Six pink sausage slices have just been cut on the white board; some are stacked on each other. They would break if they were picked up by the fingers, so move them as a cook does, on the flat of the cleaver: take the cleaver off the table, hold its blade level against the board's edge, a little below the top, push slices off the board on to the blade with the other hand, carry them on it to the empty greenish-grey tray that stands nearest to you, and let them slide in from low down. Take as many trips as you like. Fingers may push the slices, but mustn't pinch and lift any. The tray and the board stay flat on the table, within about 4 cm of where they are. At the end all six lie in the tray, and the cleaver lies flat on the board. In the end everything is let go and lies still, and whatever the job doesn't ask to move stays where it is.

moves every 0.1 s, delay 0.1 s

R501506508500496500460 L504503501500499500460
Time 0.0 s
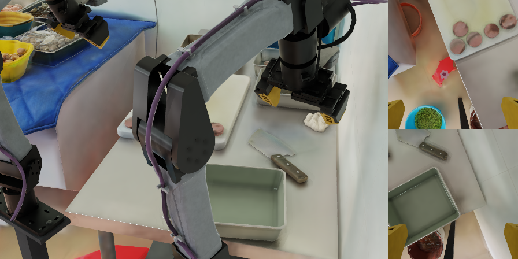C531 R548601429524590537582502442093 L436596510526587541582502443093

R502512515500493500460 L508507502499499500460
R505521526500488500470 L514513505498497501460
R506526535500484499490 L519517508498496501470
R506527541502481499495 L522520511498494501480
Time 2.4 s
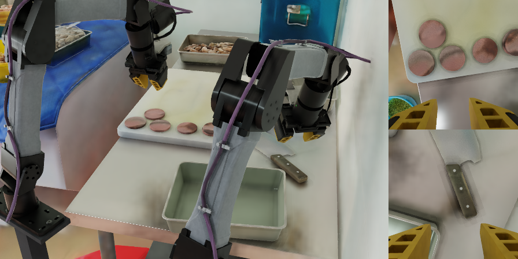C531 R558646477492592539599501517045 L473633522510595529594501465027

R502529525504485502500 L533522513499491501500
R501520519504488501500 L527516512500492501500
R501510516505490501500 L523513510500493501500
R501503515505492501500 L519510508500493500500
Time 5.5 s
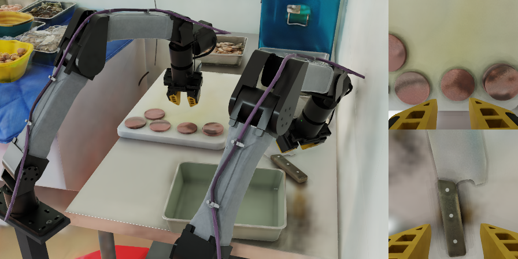C531 R561658486484590541594501535045 L493649529504596526598502479027

R496530496 L508514518501500499500
R497529498 L506514519
R498527499 L504512519
R498526499 L504512519503500498500
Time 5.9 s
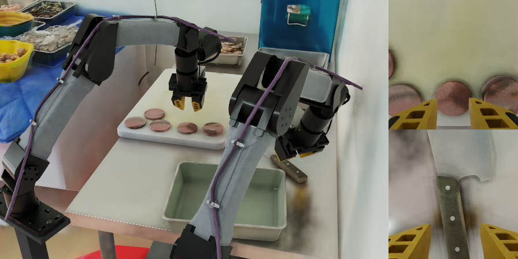C531 R560664485484590541594501535045 L496654533503597526598503480027

R498524498 L504512516503501498500
R497522498 L504513514503501498500
R497519497 L504514513503502498500
R496517496 L503516512502502498500
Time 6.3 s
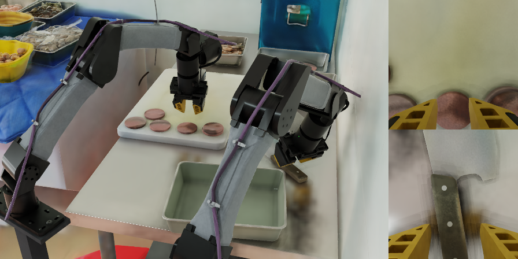C531 R560668486484590541594500535045 L496658535502597526598503480027

R496515496 L501514510
R496514496 L499516508
R496513496 L498517506
R496513495498500502500 L498516506
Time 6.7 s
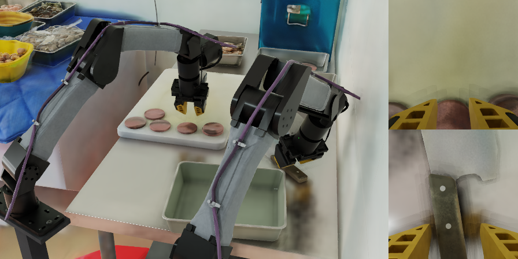C531 R561669486485589542594500535045 L497660536503596527598502480027

R495513495498500502500 L499515506
R496511496 L499515506
R497507498 L499515505
R499502500 L498516505
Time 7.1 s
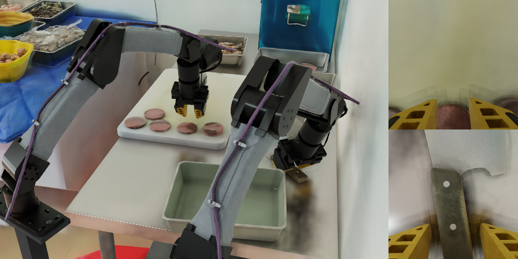C531 R560672485483590540594502535045 L497662536504596527598502480027

L499514505
L499513506
L498511505
L498510505
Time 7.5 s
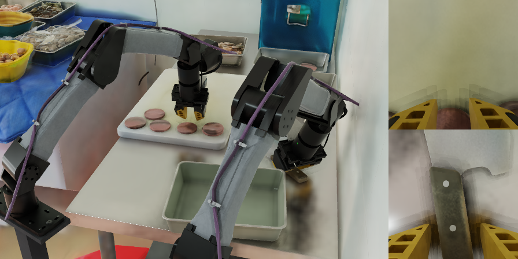C531 R560672485483590540594502535045 L497663536504596527598502480027

L498509505
L498508505
L498507504
L499506502
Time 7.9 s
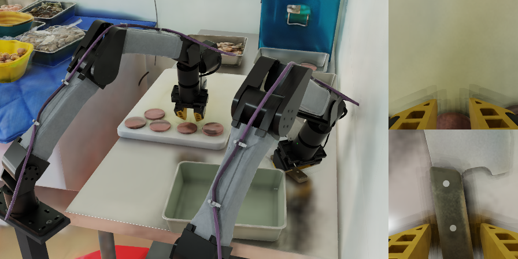C531 R560672485483590540594502535045 L497665537504596527598502480027

L501503501
hold
hold
hold
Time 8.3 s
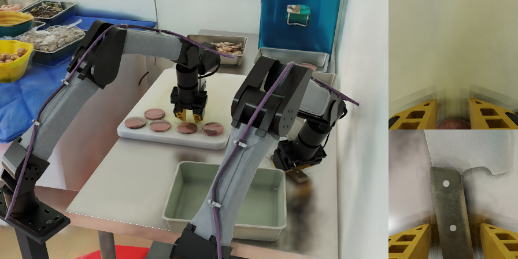C531 R560672485483590540594502535045 L497666538504596528598502479027

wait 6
L500500499
L500501499
L500502499
L500503499
L500503499
L500503499
L500503500
L500503500
L500503500
L500503500
L500503500
L500503500
R500499500500500500460 L500501500
R500499500500500500460 L500500500
R501499500499500500473 L500499500
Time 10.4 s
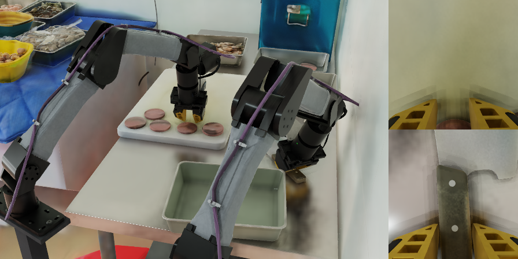C531 R559672485483590540594502535028 L497666538504596528598502479027

R501500500500500499474 L500497500
R502499500500500499474 L500497500
R502499501 L500497500
R501494500 L500497500
R501490500 L500497500
R501479501 L500497500
R500468501 L500497500
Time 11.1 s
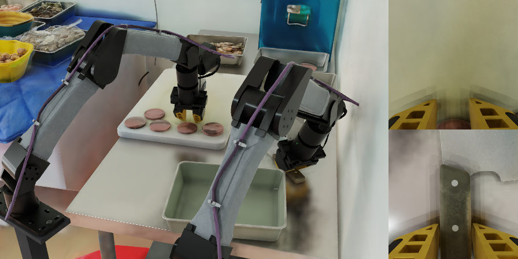C531 R559672485482590540594503535028 L497666538504596528598502479027

R498460502500497499490 L501497500
R498455503502495498490 L501497500
R496458505504491497490 L501497501
R495463506505487496490 L501497501
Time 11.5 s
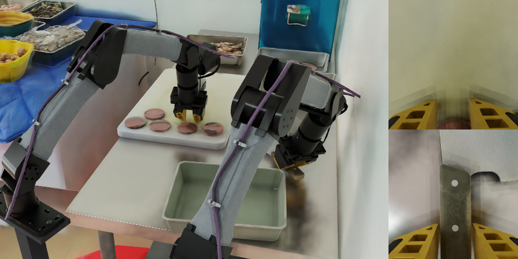C531 R558668483479591535593507536028 L497666538504596528598502479027

R491466506506482497490 L501497501
R489467507507478497490 L501498501
R485471506507475498490
R481475505506472500490
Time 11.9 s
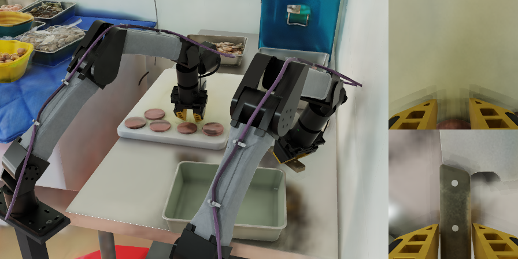C531 R556663483477592533586504550028 L497666538504596528598502479027

R478480503505470502490
R476485502504469503490
R474490500503469504490
R472492498502470505490
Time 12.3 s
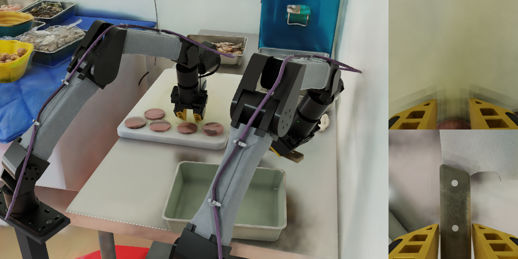C531 R552658483471592528570501571028 L497666538504596528598502479027

R471494498502471505490
R470495497502472506490
R470496497502474506490
R471497497501477506490
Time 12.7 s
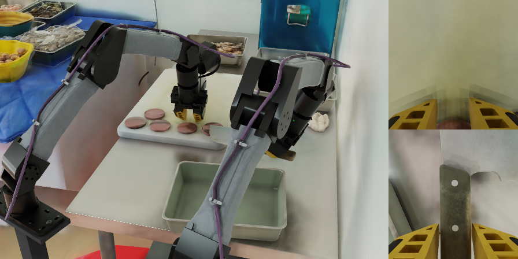C531 R546659483464591518548501588028 L497666538504596528598502479027

R470500498501481506490
R471502500501485506490
R473504500501489505490
R479504498500493506490
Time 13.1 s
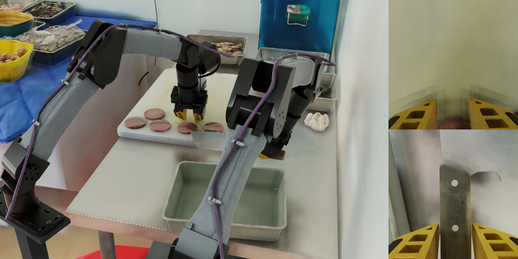C531 R540660484461591512531500595028 L497666538504596528598502479027

R481505498499495506490
R485501502501497505490
R485502502501497505490
R484504502501498505490
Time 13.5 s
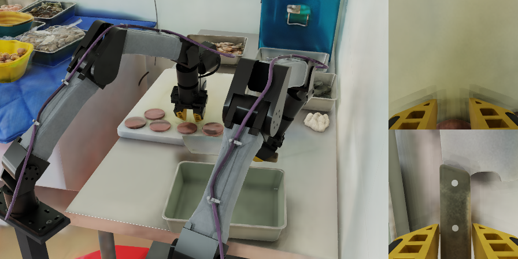C531 R536662483459591509526502597028 L497666538504596528598502479027

R485503502501498505490
R485501502501498505490
R486499503502498504490
R487499502501499504490
